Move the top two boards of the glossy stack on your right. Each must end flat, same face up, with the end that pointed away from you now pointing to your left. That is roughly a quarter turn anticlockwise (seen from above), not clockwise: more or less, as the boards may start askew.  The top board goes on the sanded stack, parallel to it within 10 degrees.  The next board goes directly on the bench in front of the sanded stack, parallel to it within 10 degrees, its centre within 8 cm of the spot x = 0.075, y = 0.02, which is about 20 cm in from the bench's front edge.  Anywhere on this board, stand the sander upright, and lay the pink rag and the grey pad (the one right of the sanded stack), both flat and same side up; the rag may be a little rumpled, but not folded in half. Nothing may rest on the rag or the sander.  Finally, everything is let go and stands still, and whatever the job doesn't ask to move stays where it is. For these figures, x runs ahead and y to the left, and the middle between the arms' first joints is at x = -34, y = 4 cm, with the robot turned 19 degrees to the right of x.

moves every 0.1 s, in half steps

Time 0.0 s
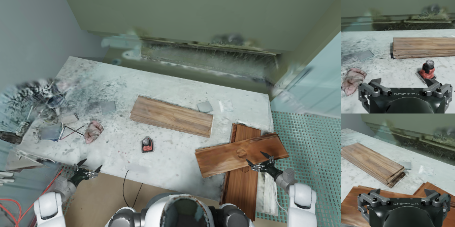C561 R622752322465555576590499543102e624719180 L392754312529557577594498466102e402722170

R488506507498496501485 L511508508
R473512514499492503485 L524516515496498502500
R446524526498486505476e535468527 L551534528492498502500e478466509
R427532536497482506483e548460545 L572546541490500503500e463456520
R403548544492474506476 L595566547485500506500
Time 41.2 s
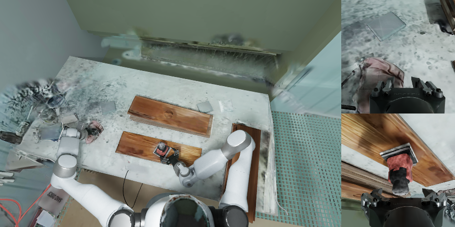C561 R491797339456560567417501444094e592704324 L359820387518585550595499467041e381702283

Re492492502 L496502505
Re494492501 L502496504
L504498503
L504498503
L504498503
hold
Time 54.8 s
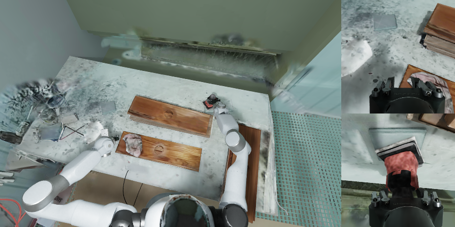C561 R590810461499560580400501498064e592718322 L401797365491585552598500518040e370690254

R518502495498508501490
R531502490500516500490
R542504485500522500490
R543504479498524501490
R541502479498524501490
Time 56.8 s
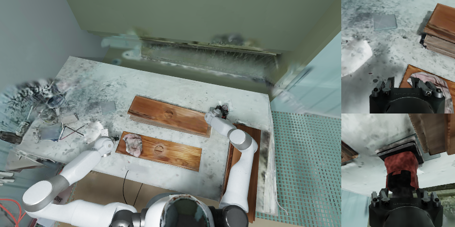C561 R615810433553560560425500566064e596706322 L401797365491585552598500518040e370690254

R495508453498506501490e504474500
R494508454e504472498
R494508454495502498490
R493510452496504500490
R494510451498504501490
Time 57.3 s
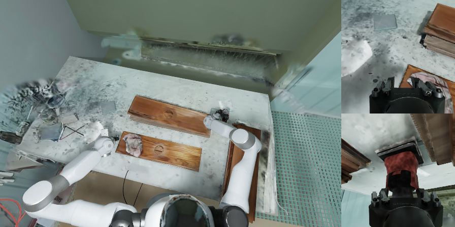C561 R614810423556559558428500570064e598701322 L401797365491585552598500518040e370690254

R494510449496504502490
R492510450
R492510450496502500490
R492510450
R491510448496502500490
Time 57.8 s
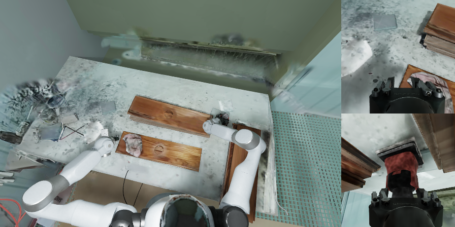C561 R613810413558559556430500572064e601697320 L401797365491585552598500518040e370690254

R493510447
R492510450497502499490
R494508449
R490506451e521496489
R490506451e525498487
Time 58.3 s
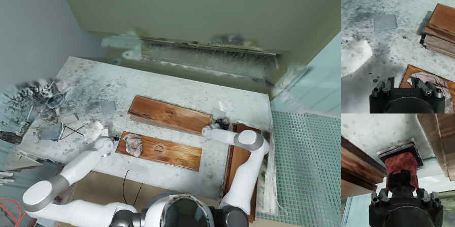C561 R612811401559559555432501573064e604696318 L401797365491585552598500518040e370690254

R489506454
R486504456
R482498462
R482496462
R483498473
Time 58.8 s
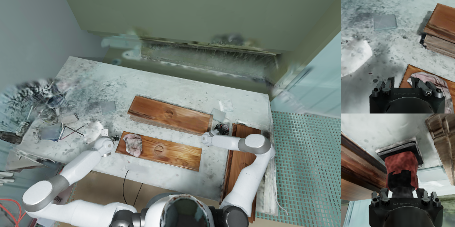C561 R611812390560560554432503573064e612699314 L401797365491585552598500518040e370690254

R483498482
R487496493
R491496500
R493496504
R493496504
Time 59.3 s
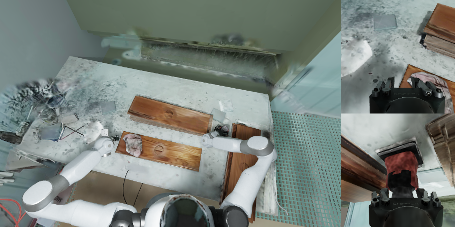C561 R610812388559560554432502573064e615701312 L401797365491585552598500518040e370690254

R493496504
R496496505
R497496504
R499496503
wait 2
R503486505
R503476510
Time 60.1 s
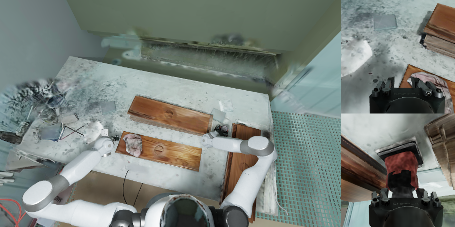C561 R609811388559560554431502573064e615701312 L401797365491585552598500518040e370690254

R507462530
R508454545e514490488
R517462575e505506497
R523480594
R520496602501496502490
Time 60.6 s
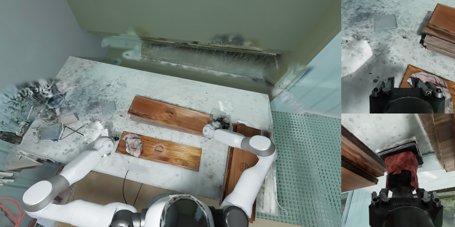C561 R612804404558561554430502572064e614701312 L401797365491585552598500518040e370690254

R513498606500492500490
R510494610502488499490
R508494609503484501490
R505496608503480501490
R505494608504476498490e456510523
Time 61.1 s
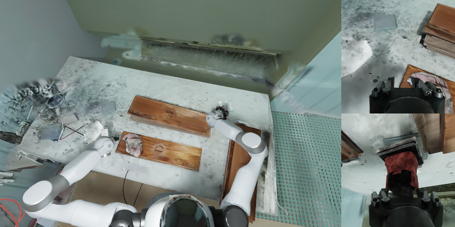C561 R611805432546562563419501559064e607706317 L401797365491585552598500518040e370690254

R495492607504472498490e452510525
R492488604503470496490
R470488588503474496490
R450490572504480498490
R423494559502488499490
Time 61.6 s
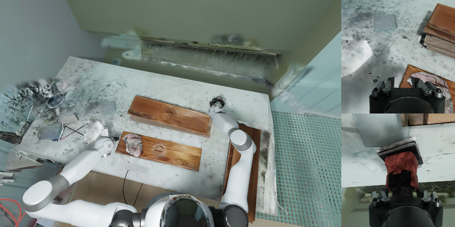C561 R601805453531561573407502538064e594711322 L401797365491585552598500518040e370690254

R411492549
R407494538503504501490
R409498530503506501490
R434502517
R458500511503504501490
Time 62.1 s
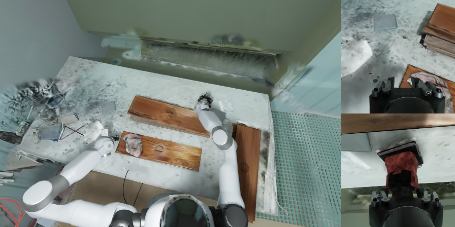C561 R578807459531562572408501538064e575719326 L401797365491585552598500518040e370690254

R490496507e470506502
R506490506
R509484509
R506482511
R507482510
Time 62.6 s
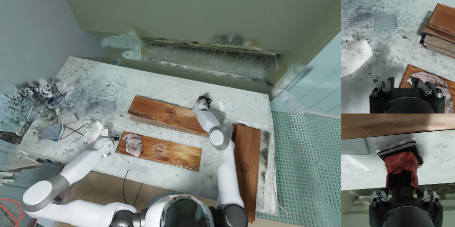C561 R578808459532562572408501539064e572720326 L401797365491585552598500518040e370690254

R505484509
R504486507
R503492505
R501496502
hold
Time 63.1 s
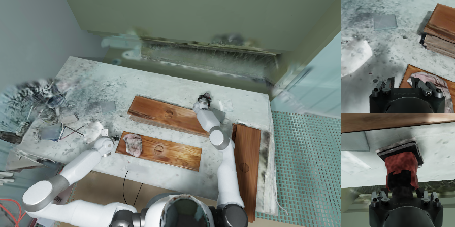C561 R578806460532561573408501540064e572719326 L401797365491585552598500518040e370690254

hold
hold
hold
R499510498
R501520497
R502530495
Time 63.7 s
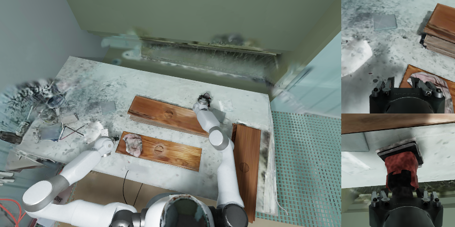C561 R578807460532561573408501540064e571721326 L401797365491585552598500518040e370690254

R503538492
R515528494
R528516497499498498490
R540506499
R547504495499498498490
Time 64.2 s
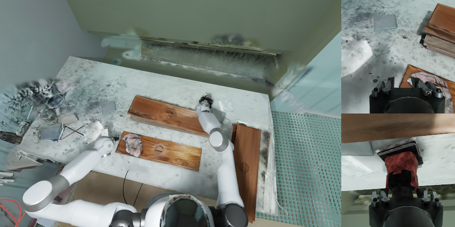C561 R583812459531561573408501539064e573723325 L401797365491585552598500518040e370690254

R542504494
R537502494
R537500492500498500490
R536500490
R536502488
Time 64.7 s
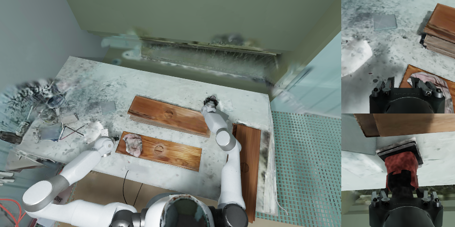C561 R593812457530561573407501537064e581720325 L401797365491585552598500518040e370690254

R536502488
R533502485
R535500484
R534500482e524474499
R531500481e521474498
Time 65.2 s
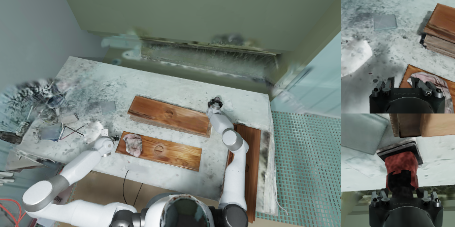C561 R602812454530561573407501538064e589716324 L401797365491585552598500518040e370690254

R534500482
R534502482500502500490
R528502485500504500490
R519502490
R511504492
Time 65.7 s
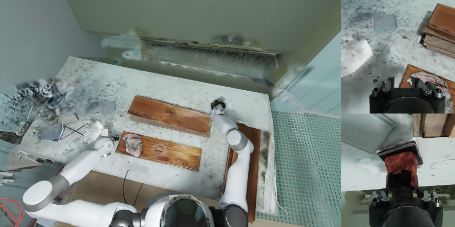C561 R607811451531560573408501538064e593712323 L401797365491585552598500518040e370690254

R510504493e496496502
R511506494e495498503
R509506495
R508508494
R508506494
R508506494
R506506494
R506506494
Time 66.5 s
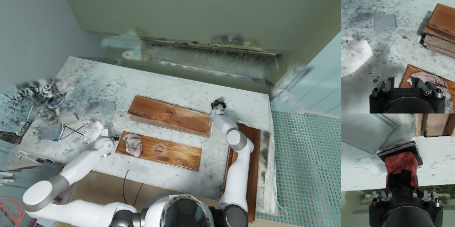C561 R607811451531560573408501538064e593712323 L401797365491585552598500518040e370690254

R504506495
R504506495
R504504498
R502502499
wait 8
R500500509
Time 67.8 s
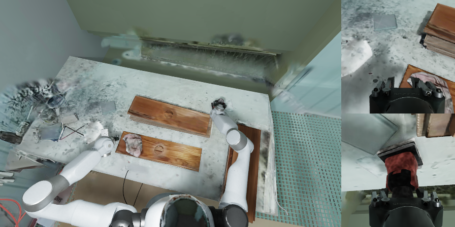C561 R608811451531561573408501539064e592712323 L401797365491585552598500518040e370690254

R499498519500502500490
R516496526
R529494530501496502490
R547492525503494501490
R558492515504494498490
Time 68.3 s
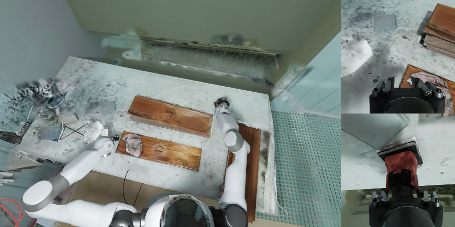C561 R617812455530561573407502537064e591718323 L401797365491585552598500518040e370690254

R557492509
R557494506
R554496503501504502490
R552496500501508502490
R529498491503522501490
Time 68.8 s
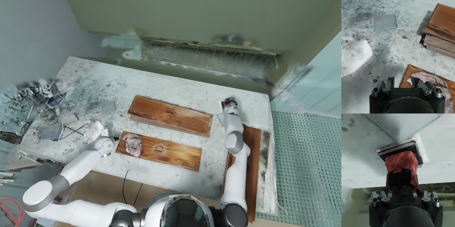C561 R633811455535561572409502542064e592724321 L401797365491585552598500518040e370690254

R515502481503534501490
R483508477499532503490
R462512475499530503490
R452516473497524504490
R447520472497516504490
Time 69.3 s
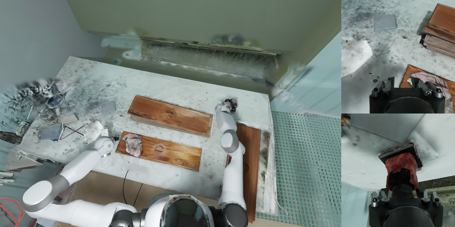C561 R634809448555559559426502567064e586723323 L401797365491585552598500518040e370690254

R445520473497510504490
R438514481497504504490e489466510
R440506484e496458509
R443506482
R444508480499494503490
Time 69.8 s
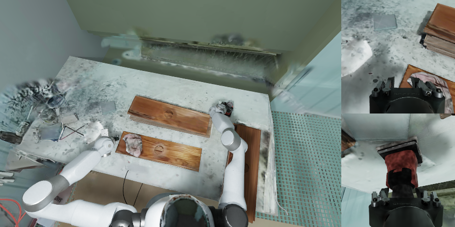C561 R626810441558559555430502572063e587716324 L401797365491585552598500518040e370690254

R448508475499494503490
R450508474497492504490
R449508472497492504490
R452508469499494503490
R453508466
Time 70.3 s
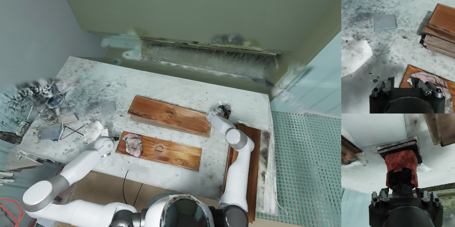C561 R620810433557559557429501570063e592707324 L401797365491585552598500518040e370690254

R457508462e503464501
R458508459e500466500
R461508457
R462508454
R466508452497498504490
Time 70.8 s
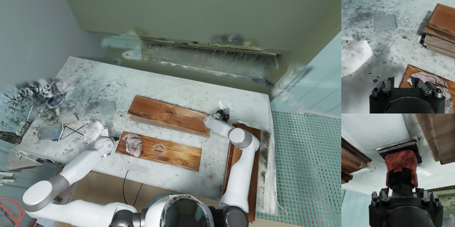C561 R616810423557559557429501570063e595700323 L401797365491585552598500518040e370690254

R467510450
R468508452
R469508451498498501490
R468510449
R467510450
